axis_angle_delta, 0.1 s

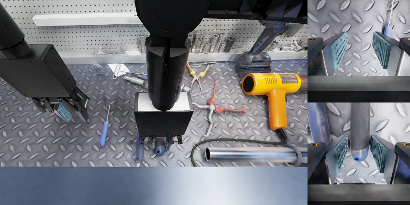R 249 -13 26, 0 0 -100, 2 -100 0, 34. L 310 215 76, 0 0 -100, 2 -100 0, 38. Base. Head 0 55. Camera 112 0 422, 57 1 -82, 0 -100 -1

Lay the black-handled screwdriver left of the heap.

right rotation: -0.74 -0.38 0.56 0.1; gripper: 4.3
left position: 0.0 0.0 0.0; gripper: 4.0
base: 0.0 0.0 0.0
head: 0.0 -0.1
